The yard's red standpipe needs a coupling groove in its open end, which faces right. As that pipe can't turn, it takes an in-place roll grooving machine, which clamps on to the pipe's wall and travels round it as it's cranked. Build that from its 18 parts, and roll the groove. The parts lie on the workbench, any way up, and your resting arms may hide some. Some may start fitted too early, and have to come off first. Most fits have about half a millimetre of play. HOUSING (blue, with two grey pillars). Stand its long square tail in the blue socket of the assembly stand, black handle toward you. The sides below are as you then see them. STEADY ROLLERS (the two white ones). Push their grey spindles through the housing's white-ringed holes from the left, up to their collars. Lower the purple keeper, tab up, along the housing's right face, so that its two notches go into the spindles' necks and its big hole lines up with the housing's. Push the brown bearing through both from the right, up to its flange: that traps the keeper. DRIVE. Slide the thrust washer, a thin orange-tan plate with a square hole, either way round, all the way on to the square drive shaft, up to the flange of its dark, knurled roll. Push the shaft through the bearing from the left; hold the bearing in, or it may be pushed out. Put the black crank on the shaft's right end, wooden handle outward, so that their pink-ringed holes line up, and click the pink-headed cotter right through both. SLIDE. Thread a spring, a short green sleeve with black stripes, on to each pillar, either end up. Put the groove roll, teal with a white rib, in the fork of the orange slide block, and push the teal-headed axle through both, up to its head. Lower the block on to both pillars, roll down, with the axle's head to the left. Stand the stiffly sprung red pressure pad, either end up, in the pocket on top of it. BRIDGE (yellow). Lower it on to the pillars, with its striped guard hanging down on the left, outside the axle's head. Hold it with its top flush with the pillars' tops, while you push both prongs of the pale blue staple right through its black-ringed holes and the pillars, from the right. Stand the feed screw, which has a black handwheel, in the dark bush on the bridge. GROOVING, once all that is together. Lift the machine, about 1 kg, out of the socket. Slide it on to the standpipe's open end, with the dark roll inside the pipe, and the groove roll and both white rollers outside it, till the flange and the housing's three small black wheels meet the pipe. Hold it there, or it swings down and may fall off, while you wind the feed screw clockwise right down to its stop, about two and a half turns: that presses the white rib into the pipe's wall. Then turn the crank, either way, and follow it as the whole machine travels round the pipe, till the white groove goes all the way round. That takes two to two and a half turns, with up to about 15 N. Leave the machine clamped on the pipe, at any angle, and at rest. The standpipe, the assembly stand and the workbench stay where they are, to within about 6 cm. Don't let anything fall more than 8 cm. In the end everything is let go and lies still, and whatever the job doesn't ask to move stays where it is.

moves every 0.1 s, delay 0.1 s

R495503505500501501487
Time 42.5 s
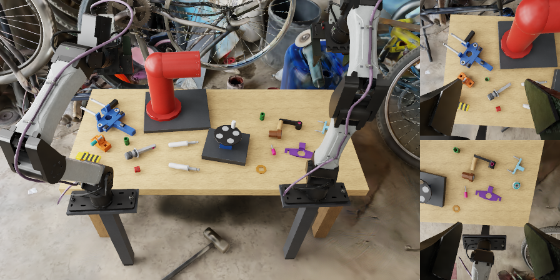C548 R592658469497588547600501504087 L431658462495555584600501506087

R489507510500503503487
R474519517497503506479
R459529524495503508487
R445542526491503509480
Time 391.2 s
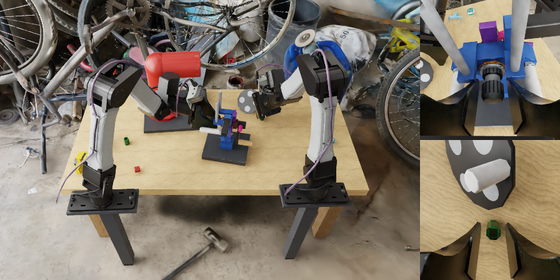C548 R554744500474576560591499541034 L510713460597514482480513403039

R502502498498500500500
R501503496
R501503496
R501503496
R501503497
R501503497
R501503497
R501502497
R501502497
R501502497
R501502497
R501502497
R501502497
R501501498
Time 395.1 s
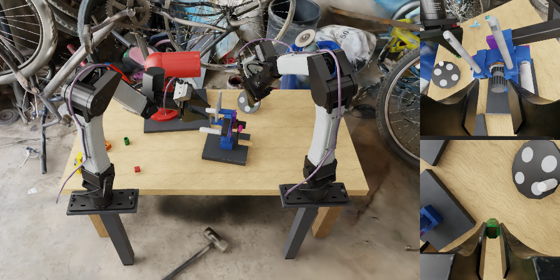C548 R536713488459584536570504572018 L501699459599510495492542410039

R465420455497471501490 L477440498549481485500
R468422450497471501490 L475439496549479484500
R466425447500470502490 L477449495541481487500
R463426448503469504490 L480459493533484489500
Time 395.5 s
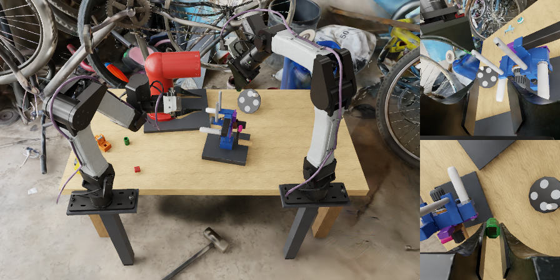C548 R522687480448582524546504589018 L494688457599497512510573432039

R461445457506471506490 L485472495523489493500
R460464467508474508490 L489481495515492495500
R473495480505483505490 L493485497511494496500
R482510491504491504490 L495486497509495497500
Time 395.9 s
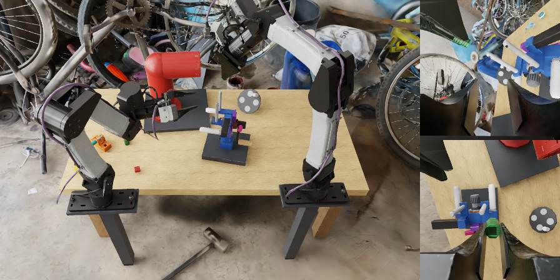C548 R510672470437577515522499598018 L491685455598492518517580443039

R493517495502496502490 L496485498508496497500
R498518494500498501490 L496486498508497497500
R496503496503498503490 L496488498507497497500
R495493498505498504490 L496488498507497497500
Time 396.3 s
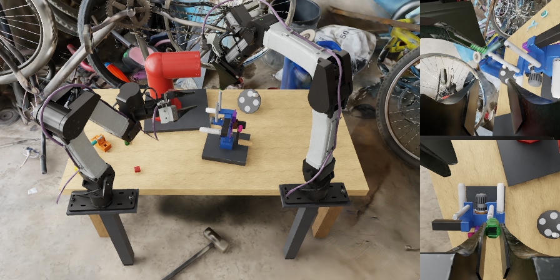C548 R511681468440580510520503598018 L491684455598491520518581445039

R494488499505498505490 L497489498506498498500
R494488499505498505490 L498490499505498498500
R494488499505498505490 L499495500
R494488499505498505490
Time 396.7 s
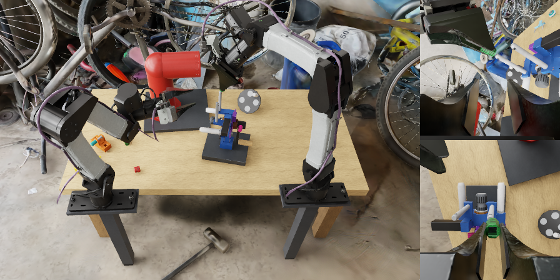C548 R510681468440579510520502598018 L490681455597488521521584450039

R495489498505498504490 L500502500
R496492497503498503490 L500502500
R498497499 L500502500
L500502500
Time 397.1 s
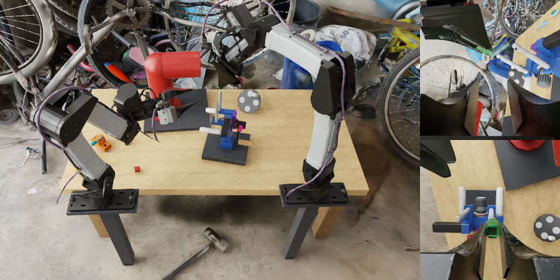C548 R509678468437576513518499598018 L490681455597488521522584450039

R500503500 L500502500
R501502500 L500502500
R501502501
R501502501
hold
R501502500
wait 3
R499502502501500501490
R498503503
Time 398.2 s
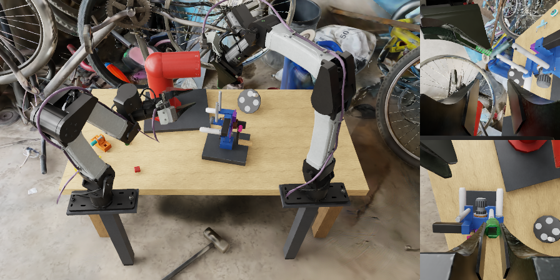C548 R509679468437577512518499598018 L490681455597488521522584450039

R498505503
R498504503
R499504502
R500503501
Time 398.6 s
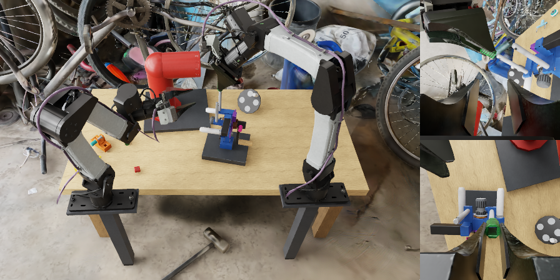C548 R509682468437577511518500598018 L490681455597488521521584450039

R500499501502500501490
R500495500
R500492501
R500492501
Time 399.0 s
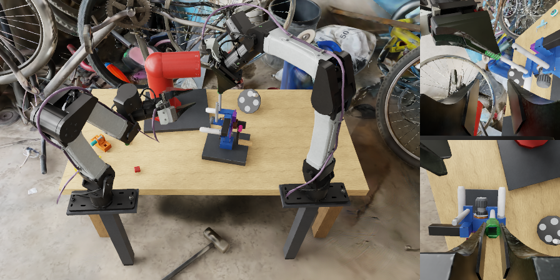C548 R509683467438577511518500598018 L490681455597488521521584450039

R500492501
R500493501
R500493501
R500495501
R500498501
hold
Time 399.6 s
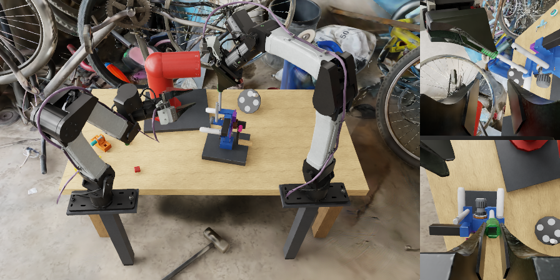C548 R509681468436576512518499598018 L490681455597488521521584450039

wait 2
R499502502
R498504503501501501490
R499507501500501500490
R501510499
R502506499
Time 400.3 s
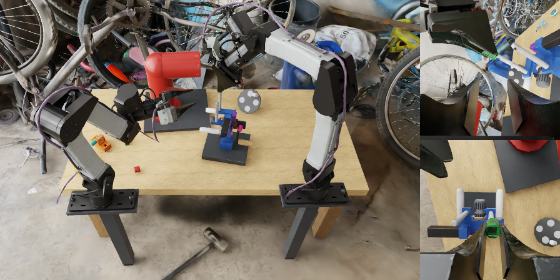C548 R509682468436575513518498598018 L490681455597488521521584450039

R501506499
R500504500
R500503500
R500503500
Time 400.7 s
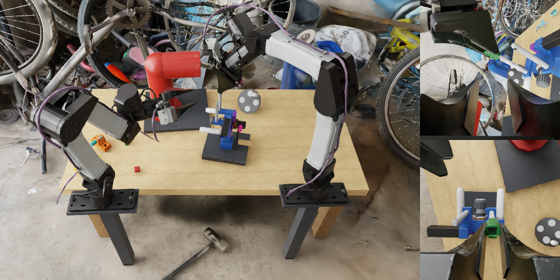C548 R509683468436576513518498598018 L490681455597488521521584450039

R500502500
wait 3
R501502499498500498490
R502503498497500497490
R501502500497500497490
R500501501498500498490
R498501504499500499490
R496502506500500500490
R495507507
R494512509502500501490
R494521509
